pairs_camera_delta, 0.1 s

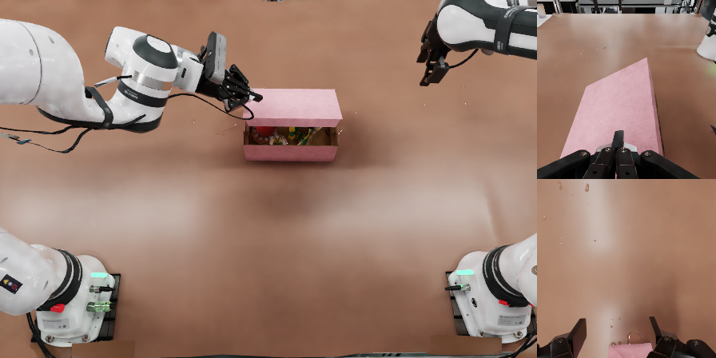R 382 -265 938, -1 39 92, -5 92 -39, 69. L -29 -203 948, 84 21 50, -1 93 -37, 0. Camera 1020, -1 -37 -93

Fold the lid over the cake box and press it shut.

R: position x=+0 y=+0 z=+0 rotation rx=+0.0 ry=+0.1 rz=+0.0 grip=-1 | L: position x=+11 y=+38 z=+42 rotation rx=-0.1 ry=-1.2 rz=+1.2 grip=-1
